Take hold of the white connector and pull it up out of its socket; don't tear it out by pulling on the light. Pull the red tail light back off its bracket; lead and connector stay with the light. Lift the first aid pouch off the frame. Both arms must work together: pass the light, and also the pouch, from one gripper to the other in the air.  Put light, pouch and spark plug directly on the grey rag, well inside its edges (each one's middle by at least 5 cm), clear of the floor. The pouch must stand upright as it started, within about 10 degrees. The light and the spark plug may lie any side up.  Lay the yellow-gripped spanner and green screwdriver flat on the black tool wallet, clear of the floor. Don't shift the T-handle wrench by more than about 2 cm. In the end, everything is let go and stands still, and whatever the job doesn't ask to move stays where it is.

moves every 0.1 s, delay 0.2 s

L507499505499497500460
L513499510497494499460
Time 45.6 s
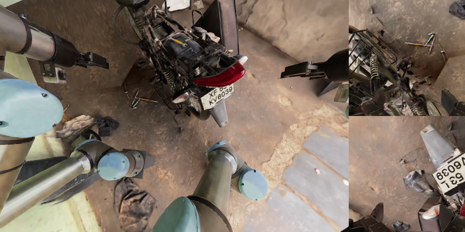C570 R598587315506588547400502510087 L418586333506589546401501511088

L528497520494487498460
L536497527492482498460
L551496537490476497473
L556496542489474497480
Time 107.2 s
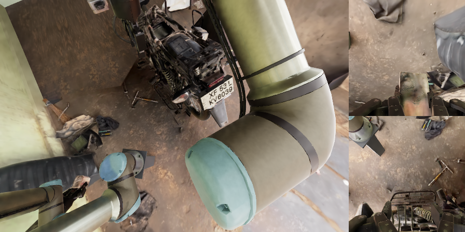C570 R460581344489599494449499586065 L339708199491584554401501483039

L525531439504488500490
L528531441504489499490
L532532443504489500490
L535532444504489500490
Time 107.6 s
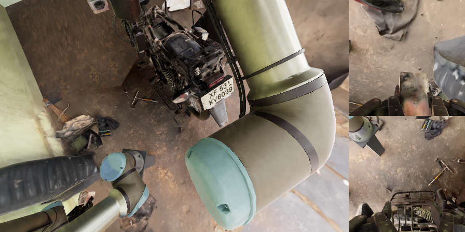C570 R460581344489599494449499586065 L346718179485582556405503470039

L539532447504489501490
L540533449504489501490
L544534454504489501490
L546534456504489501490
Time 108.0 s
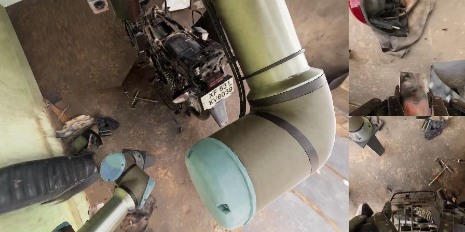C570 R460581344489599494449499586065 L360730158477579557410504457039

L550534460505489502490
L551535461505489502490
L554536466505489503490
L555536468504489503490
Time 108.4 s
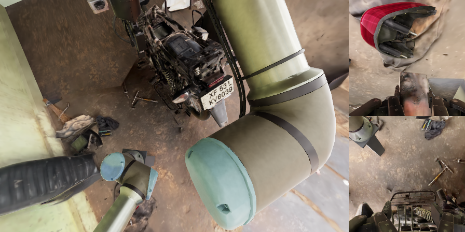C570 R460581344489599494449499586065 L377743142467575557417505445039

L555537471504489503490
L554538472504489503490
L545548477503491502490
L536557482503493502490
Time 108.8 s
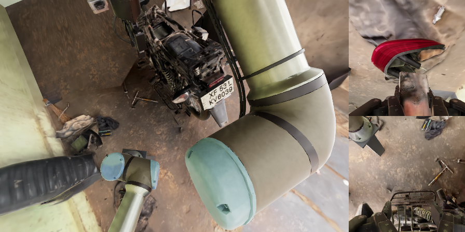C570 R460581344489599494449499586065 L400758129455570556426506433039

L518559491502497501490
L508555497
L500540501
L500529500
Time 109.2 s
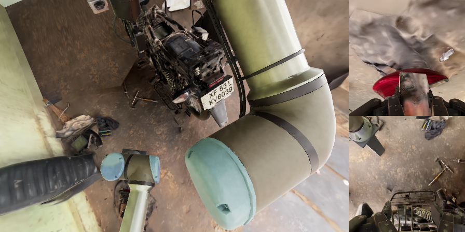C570 R460581344489599494449499586065 L409778124451568555430507429039

L500513500
L500506500
hold
hold
